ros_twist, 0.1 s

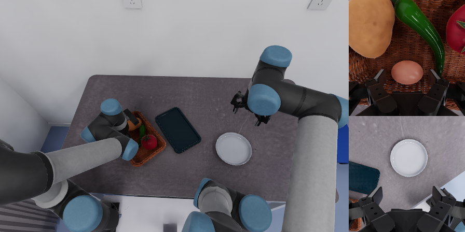R 323 -302 324, -5 0 -100, -65 -76 3, 85. L 371 233 51, 0 0 -100, -74 -67 0, 74. Camera -86 -33 967, 55 1 -84, 0 -100 -2

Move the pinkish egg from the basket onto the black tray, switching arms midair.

right_twist: {linear: {x: 0.000, y: 0.000, z: 0.000}, angular: {x: 0.00, y: 0.00, z: 0.00}}
right_gripper: {position: 0.085}
left_twist: {linear: {x: -0.001, y: 0.000, z: -0.009}, angular: {x: 0.00, y: 0.00, z: 0.00}}
left_gripper: {position: 0.074}
